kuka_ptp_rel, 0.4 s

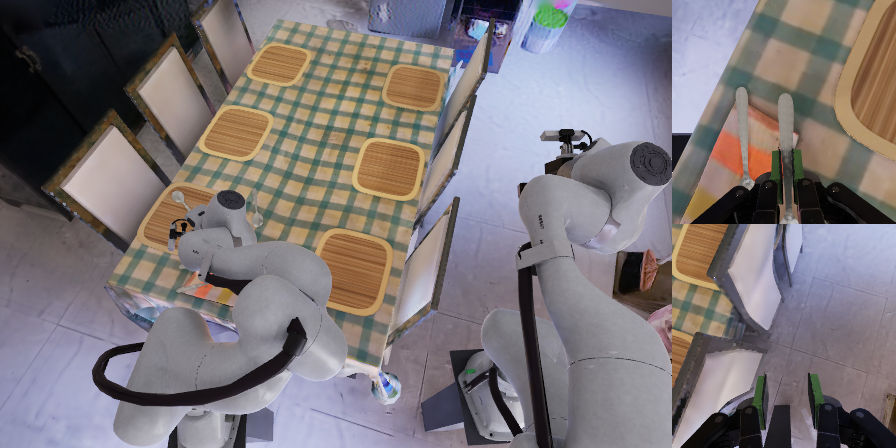R joints -23 -64 9 -160 19 123 -23, 347 -440 389, 48 0 -88, -1 -100 0, 39. L joints -103 54 81 -155 -46 140 -73, 368 443 72, -5 49 -87, 99 10 0, 11. Camera -157 43 1134, 51 -2 -86, -5 -100 -1

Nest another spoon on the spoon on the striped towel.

R: GRIP(39.6)
L: PTP_REL {A1 0.04, A2 -0.29, A3 -0.03, A4 -0.05, A5 0.15, A6 0.30, A7 -0.03}
L: GRIP(0.0)
